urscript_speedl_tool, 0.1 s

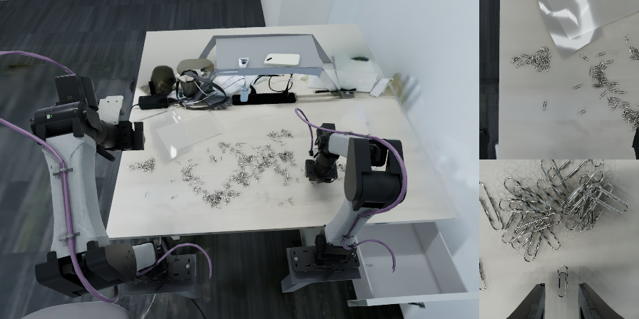R 274 841 423, 1 100 1, 100 -1 -9, 20. L -301 546 391, -2 87 49, 100 -1 5, 90. Camera 867, 0 85 52, 100 0 0

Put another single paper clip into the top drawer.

speedl(in_tool([-0.008, -0.003, 0.023, -0.01, -0.05, 0.02]), a=5) # right
rq_move(198) # right
speedl(in_tool([0.000, 0.000, 0.000, 0.00, 0.00, 0.00]), a=5) # left
rq_move(0) # left
